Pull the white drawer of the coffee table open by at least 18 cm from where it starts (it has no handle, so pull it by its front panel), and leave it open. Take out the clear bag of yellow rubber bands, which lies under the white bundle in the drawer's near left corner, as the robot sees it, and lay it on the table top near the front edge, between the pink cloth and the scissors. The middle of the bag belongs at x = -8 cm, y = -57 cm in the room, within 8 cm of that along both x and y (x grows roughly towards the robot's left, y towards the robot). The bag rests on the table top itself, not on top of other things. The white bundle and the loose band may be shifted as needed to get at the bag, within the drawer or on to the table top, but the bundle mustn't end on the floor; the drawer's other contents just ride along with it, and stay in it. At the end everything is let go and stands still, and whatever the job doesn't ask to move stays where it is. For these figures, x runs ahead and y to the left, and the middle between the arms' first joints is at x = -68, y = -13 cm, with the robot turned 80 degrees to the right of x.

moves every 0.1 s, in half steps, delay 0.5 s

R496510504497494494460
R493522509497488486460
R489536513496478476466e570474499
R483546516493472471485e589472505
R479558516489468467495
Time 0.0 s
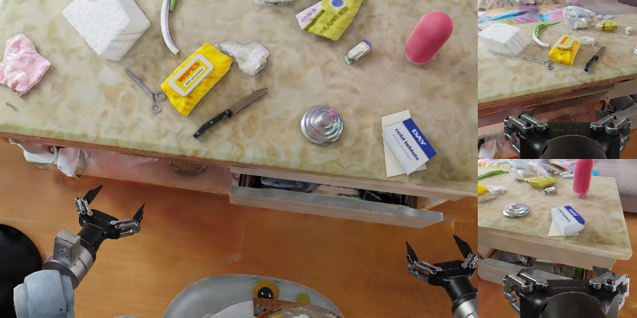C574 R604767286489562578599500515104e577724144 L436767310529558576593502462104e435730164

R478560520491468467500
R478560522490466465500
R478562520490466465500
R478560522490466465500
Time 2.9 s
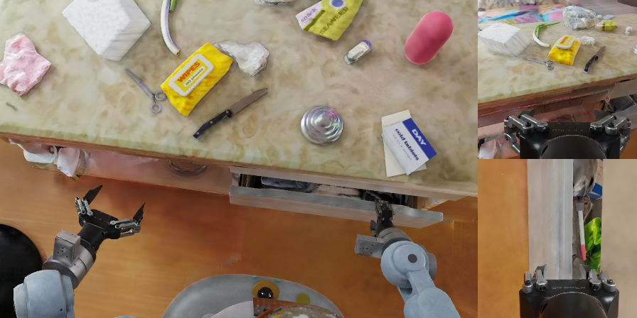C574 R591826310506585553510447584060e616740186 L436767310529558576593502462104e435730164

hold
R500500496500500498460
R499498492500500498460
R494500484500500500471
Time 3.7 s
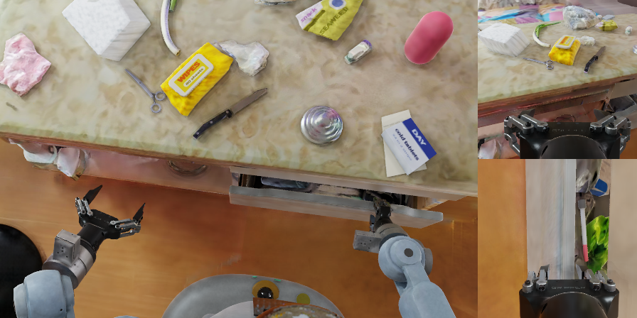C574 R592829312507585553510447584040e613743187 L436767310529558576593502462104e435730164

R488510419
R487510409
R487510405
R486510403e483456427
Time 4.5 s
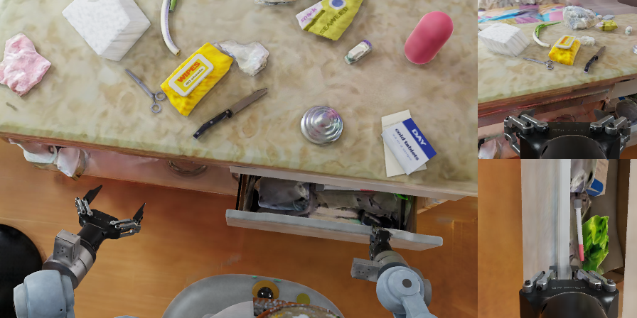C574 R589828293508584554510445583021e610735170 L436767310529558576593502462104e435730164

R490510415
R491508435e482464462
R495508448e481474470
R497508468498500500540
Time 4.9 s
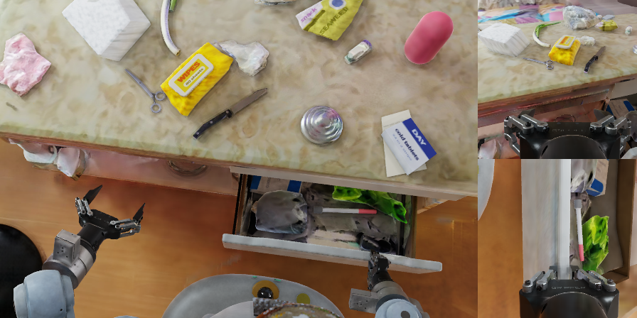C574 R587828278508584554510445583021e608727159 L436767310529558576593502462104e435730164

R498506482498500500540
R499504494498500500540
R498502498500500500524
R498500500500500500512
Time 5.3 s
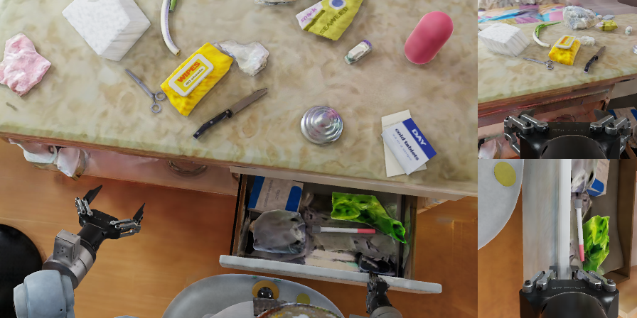C574 R586829264507584554510446584021e605718151 L436767310529558576593502462104e435730164

hold
hold
hold
hold
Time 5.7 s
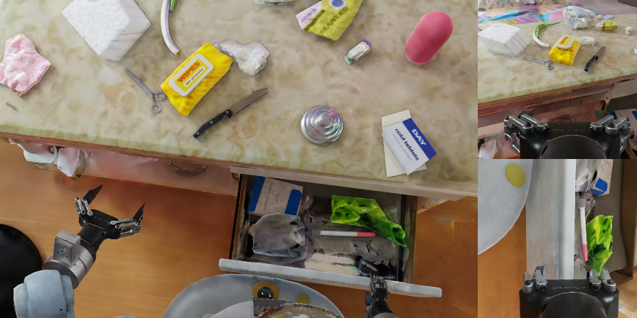C574 R586830262507585553510447584070e605717149 L436767310529558576593502462104e435730164

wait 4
R500474500499500506500 L514512499498508504460
R498448498499502510500 L530526499497516506460
R508420501497502514500 L552546497493526511468e423474518
R512406499496502520500 L564558496489534515487e405474532
R541406510498502520500 L577570490488542517500
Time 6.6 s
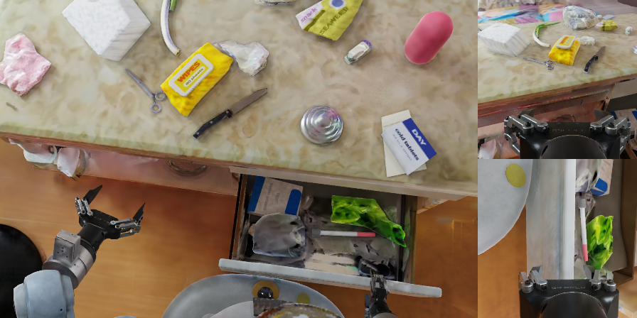C574 R586830262507585553510447584074e605716149 L436767310529558576593502462104e434729165

R559418510496502519500 L584572494488544519500
R580430514497504514500 L586574495488546519500
R580436514498504516500 L588574495488546519500
R569456509497502512500 L584576496488546519500
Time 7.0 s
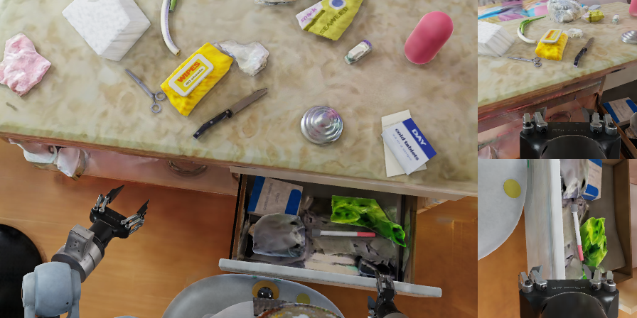C574 R586818261500587550517451585074e608709147 L444773310535563570586508450064e424727168

R559468508499502506500 L586574495488546519500
R530486501 L578576496488544521500
R514498499 L578576496488546519500
L572580497488546519500
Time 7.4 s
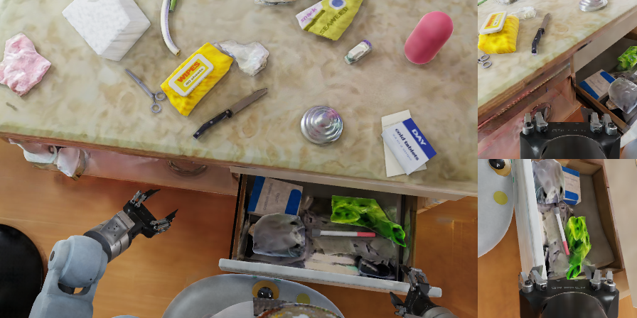C574 R598800264485587548528457586074e613698146 L462790309545576548561514422062e404727187

L566584497488544521500
L562586496488544521500
L558588494490544519500e564552600
L546582497492538517500e568548578
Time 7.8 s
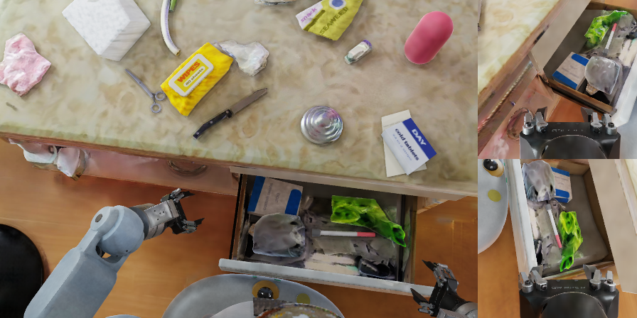C574 R605796265483586548530458586074e614696146 L477804307546584528533513407062e395731210

L539574492489532515500
L524554498493524513500
L516538498495516509500
L506520499498508504500
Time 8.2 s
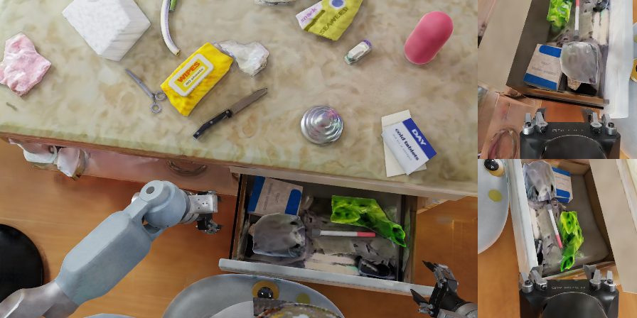C574 R605796265483586547530459586074e614695146 L492823306536593505494507400062e402740237

L500506500
L498502500
hold
hold
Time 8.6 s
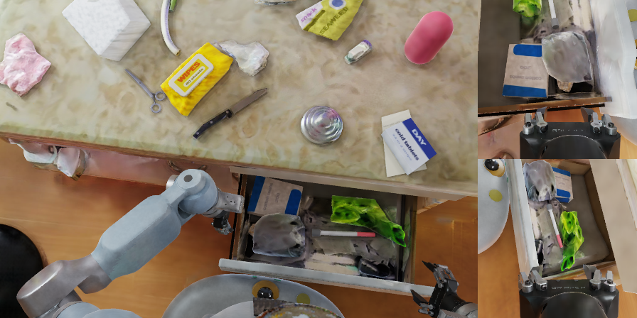C574 R605796265483586547530459586074e614695146 L499835304528596494476500403062e411746248

hold
L514518495498498496500
L529534489497498492500
L540550482495496488500
L546558481495494486500
L537556484495496490500
L527550487495498494500e536524480
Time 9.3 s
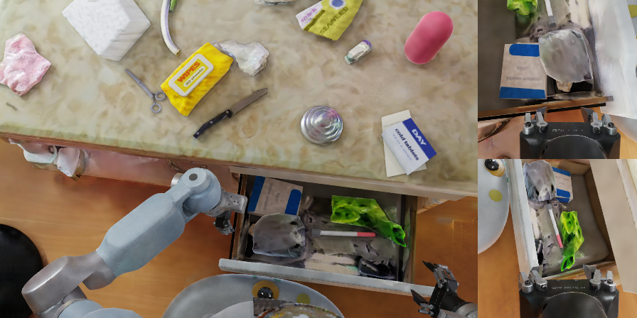C574 R605796265483586547530459586074e614695146 L500837305528596494475501403062e414747249

L521546492e535520485
L519544492
L516540496
L516536494
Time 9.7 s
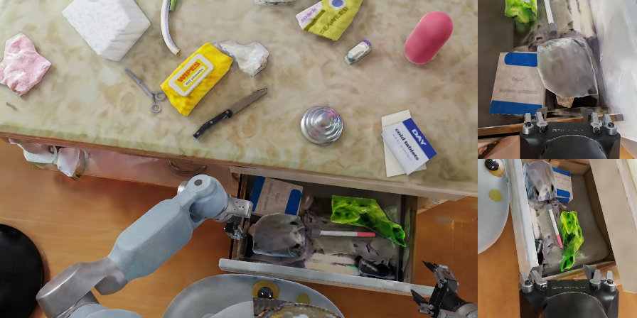C574 R605796265483586547530459586074e614695146 L509847301537593492477500403062e420752246

L508520497500498500460
L502508500500498500460
L500502500500500500460
L500500502500500500466
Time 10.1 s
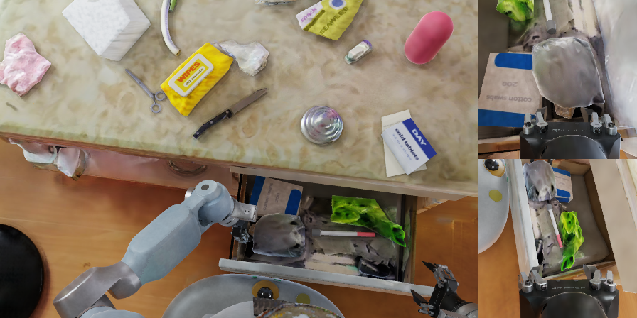C574 R605796265483586547530459586074e614695146 L513855300538592491478500402062e425755245

L500500502500500500465
L500500500500500500465
hold
hold
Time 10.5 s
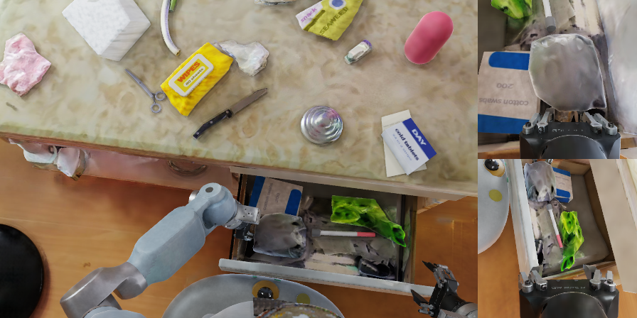C574 R605796265483586547530459586074e614695146 L514859300538592491478500402035e428756245

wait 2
L496480502503500508490
L492460503504498518490
L498440504506500521490
L502432504508502523490
L500432504509502525490e514500521
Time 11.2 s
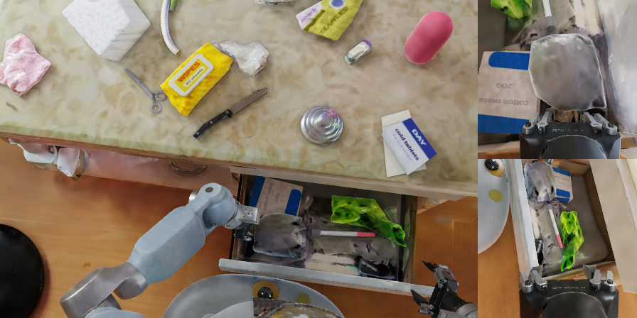C574 R605796265483586547530459586074e614695146 L514859300538592491478500402035e428756245

L498434504507502525490e529510509
L484444506503502514490
L463454514
L432466523
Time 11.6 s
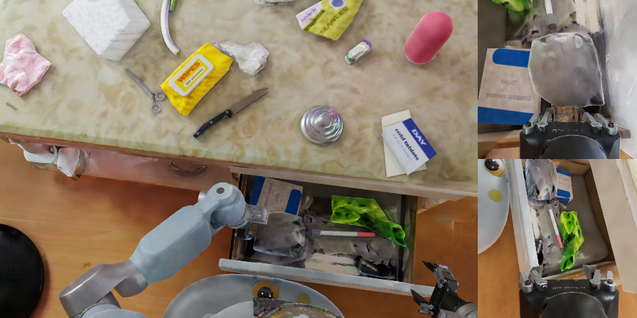C574 R605796265483586547530459586074e614695146 L511849300521598495480499402035e428755247

L432468519e458486478
L431472515e461488474
L433474513
L443478514
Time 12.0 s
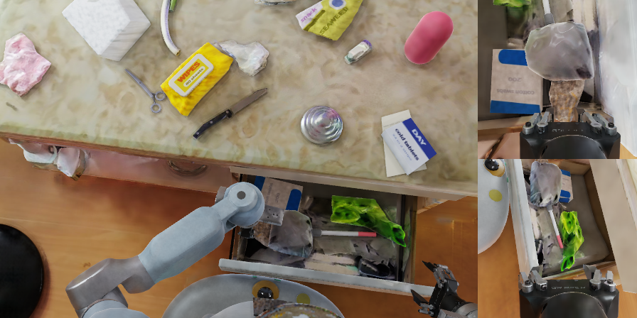C574 R605796265483586547530459586074e614695146 L507840300509600497478499402035e429755249

L455482511
L480490502
L494496499
L502498496
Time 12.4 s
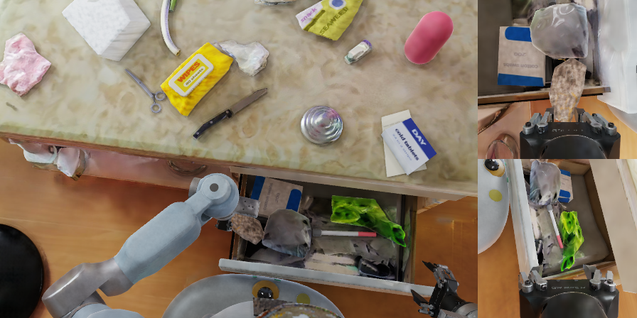C574 R605796265483586547530459586074e614695146 L491833305509600498478500402035e419751246

hold
hold
hold
hold
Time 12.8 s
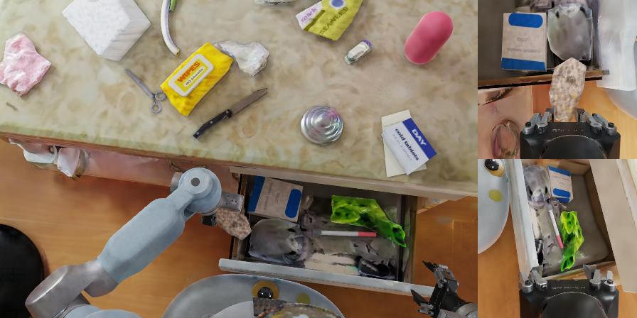C574 R605796265483586547530459586074e614695146 L485831306509600498479500402035e413748245

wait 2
L490478501502498498490
L480458504501498494490
L467428509503496488490
L457406510503496486490
L447390513504496483490
L447382515504494481490e418424484
L439380518504494481490e414410486
L434382523506494483490
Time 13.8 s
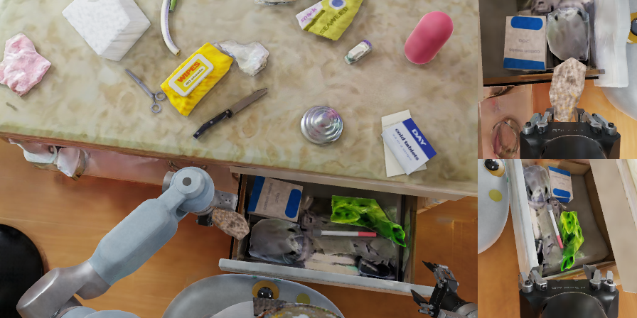C574 R605796265483586547530459586074e614695146 L482823306515599498480501402035e408744243

L429390529504494483490
L425396536504494481490e443406473
L413410551504490481490e446404481
L401422560502490484490
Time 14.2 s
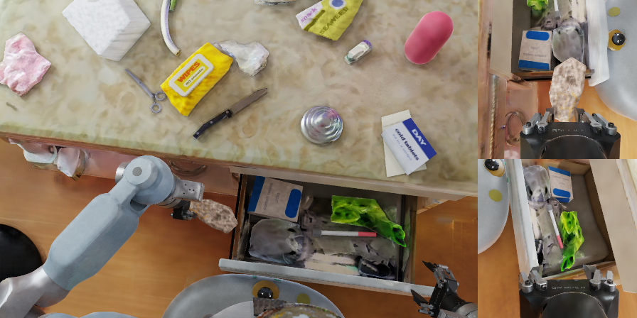C574 R605796265483586547530459586074e614695146 L473803307527596499483503401035e395733239

L398438570499486494490
L395448579496484502490e475424537
L398458586496486504490e479422550
L389474593497484506490
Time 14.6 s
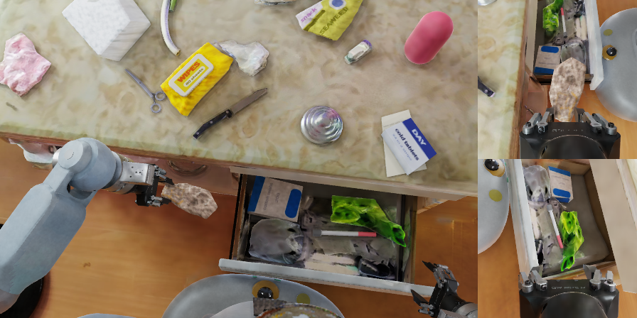C574 R605796265483586547530459586074e614695146 L457777314543590503488509401035e382714235

L399486594496486504490
L401492600496486502490e513490573
L406496602496486500490e510458579
L393496601496484504490
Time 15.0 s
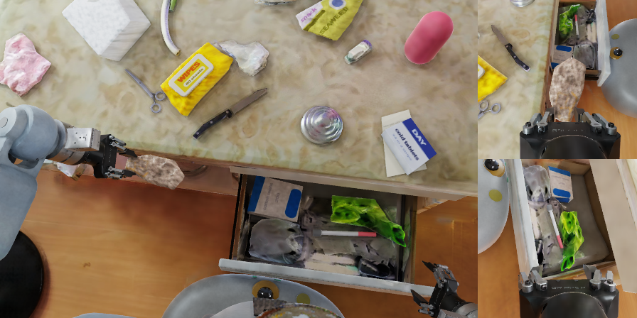C574 R605796265483586547530459586074e614695146 L440766326545589504495507400035e378703238

L395496601496486504490
L399496600496486504490
L402504590497486506490
L411510577496486504490
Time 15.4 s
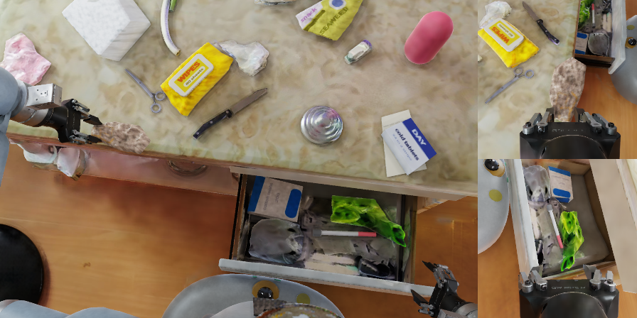C574 R605796265483586547530459586074e614695146 L421764345543590504503504400035e379699252

L440536546498490504490
L460558520499492506490
L484560504
L496552500
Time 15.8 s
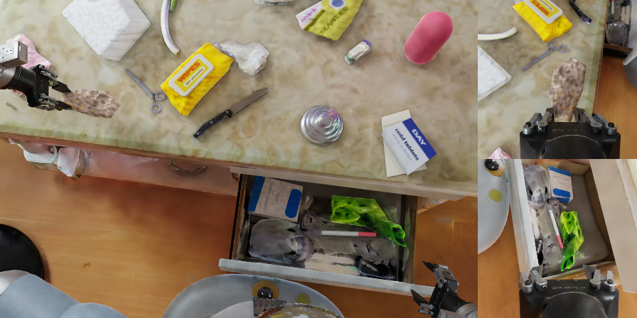C574 R605796265483586547530459586074e614695146 L402764364540591505510501400035e385690270

L494538501
L496530500
L498516502
L500506500
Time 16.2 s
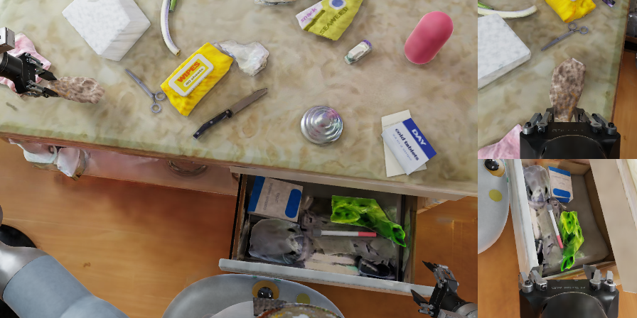C574 R605796265483586547530459586074e614695146 L392772373538592506515500401034e393688283

hold
hold
L498500502500500500530
L498500502500500500530
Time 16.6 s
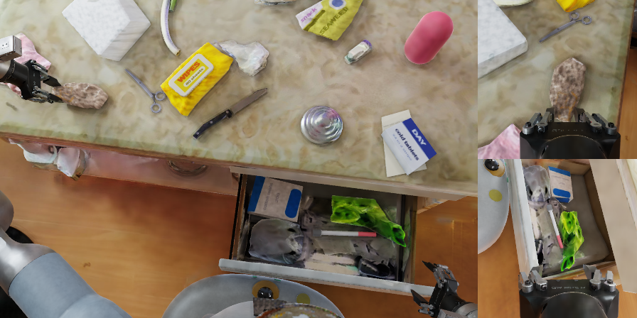C574 R605796265483586547530459586074e614695146 L392780372538592506515500401034e395691285

L500500502500500500525
L500498502500500500509
hold
hold
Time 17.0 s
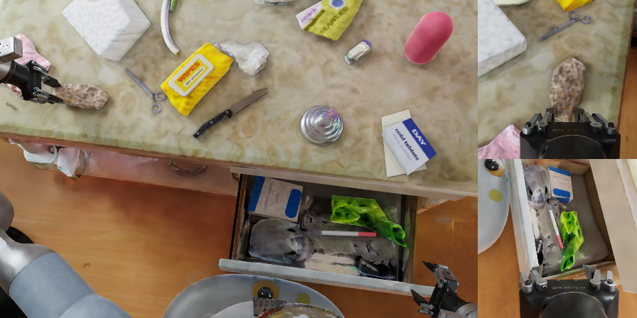C574 R605796265483586547530459586074e614695146 L392780372538592506515500401037e395691285

hold
hold
L492480499
L483460496
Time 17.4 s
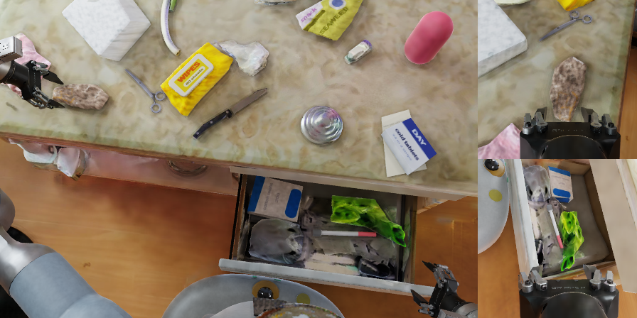C574 R605796265483586547530459586074e614695146 L392780373538592506515500401063e396691286

L471434493
L467420487
L464418481
L455424468
L461444470
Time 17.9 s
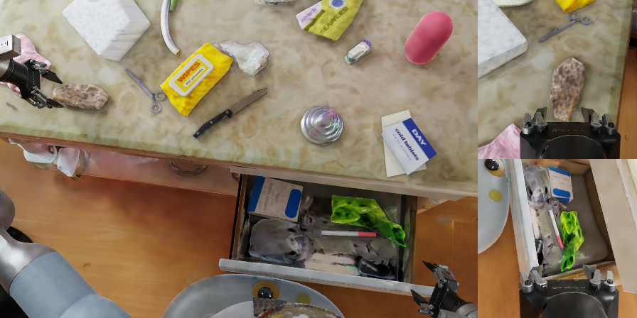C574 R605796265483586547530459586074e614695146 L391777372538592505515499401063e395689286

L472462477
L486484485
L493498493
L500504496
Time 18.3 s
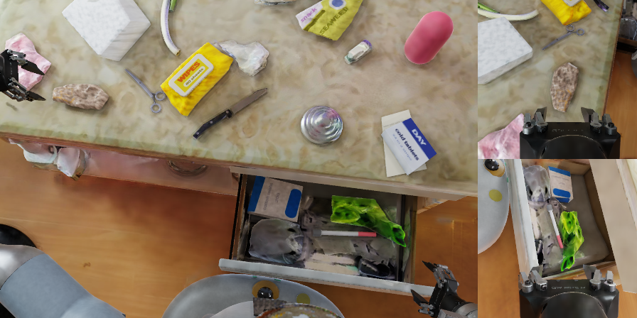C574 R605796265483586547530459586074e614695146 L385759369540591507515501401063e392677283

hold
L500502496
L500502496
hold
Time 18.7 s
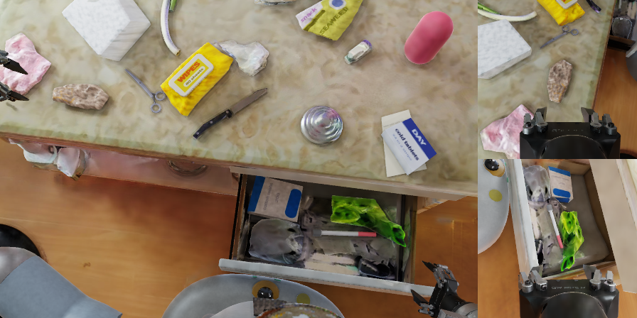C574 R605796265483586547530459586074e614695146 L381754367538592506515500401063e391669281

hold
hold
hold
hold
hold
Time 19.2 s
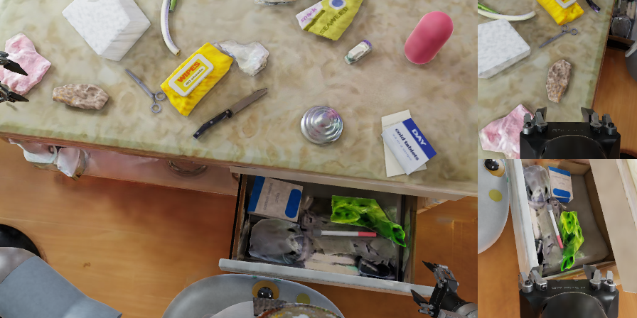C574 R605796265483586547530459586074e614695146 L381754366538592506515500401063e391669281

hold
hold
hold
hold
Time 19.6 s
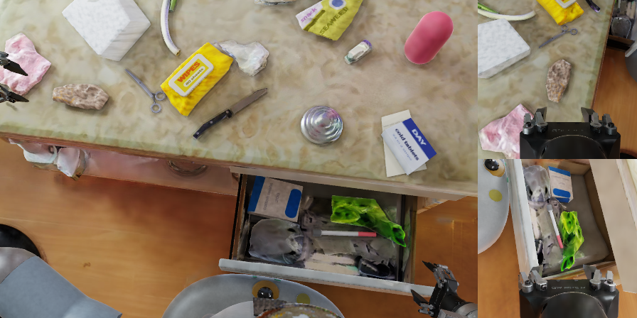C574 R605796265483586547530459586074e614695146 L381754366538592506515500401063e391669281

hold
hold
hold
hold
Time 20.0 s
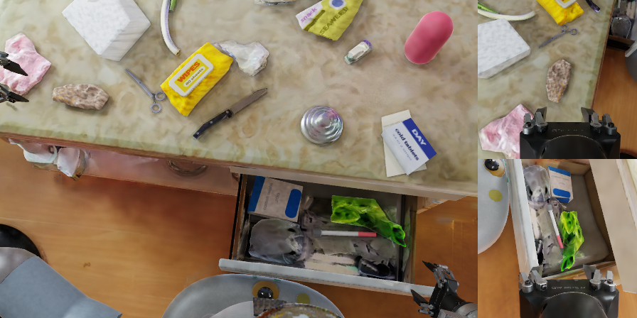C574 R605796265483586547530459586074e614695146 L381754366538592506515500401063e391669281

done
